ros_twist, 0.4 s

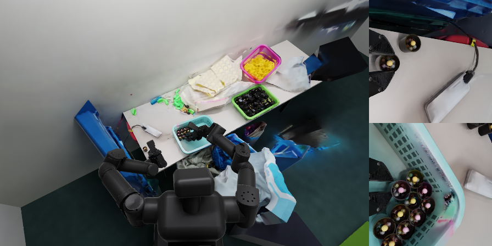R 580 12 29, 15 60 -79, 97 -24 0, 17. L 459 272 33, 56 36 -75, 54 -84 -1, 27. Camera -103 25 1388, 51 0 -86, 1 -100 0

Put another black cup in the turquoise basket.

right_twist: {linear: {x: 0.003, y: -0.047, z: 0.030}, angular: {x: 0.00, y: 0.00, z: -0.01}}
right_gripper: {position: 0.016}
left_twist: {linear: {x: 0.010, y: -0.018, z: 0.135}, angular: {x: 0.00, y: 0.00, z: -0.01}}
left_gripper: {position: 0.019}
